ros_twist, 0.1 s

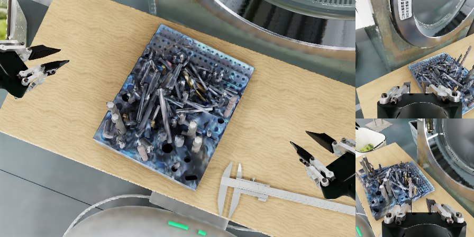R 381 -111 510, 41 58 -71, 81 -58 -1, 29. L 379 306 505, 60 -37 -71, -52 -86 1, 23. Camera 202 34 1221, 20 7 -98, 34 -94 0

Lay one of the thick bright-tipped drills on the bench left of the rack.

right_twist: {linear: {x: 0.000, y: 0.000, z: 0.000}, angular: {x: 0.00, y: 0.00, z: 0.00}}
right_gripper: {position: 0.029}
left_twist: {linear: {x: -0.094, y: -0.066, z: -0.050}, angular: {x: 0.06, y: -0.03, z: -0.65}}
left_gripper: {position: 0.021}
